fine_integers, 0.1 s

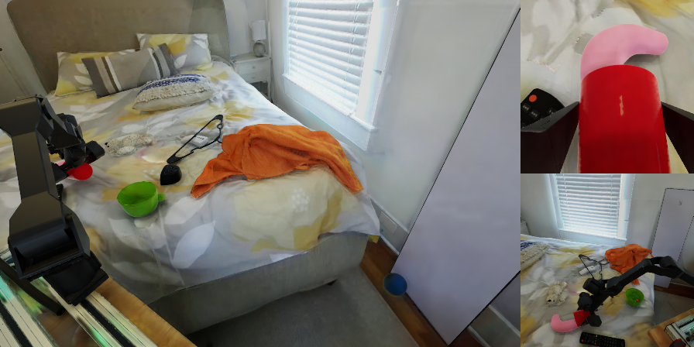R 579 -232 64, 70 0 -71, 5 -100 5, 71. Camera -428 26 535, 47 -66 -58, -84 -53 -8
57882,-23235,6412,28799,960,11766,7101

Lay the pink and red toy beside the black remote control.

57875,-23230,6369,28803,959,11762,3541
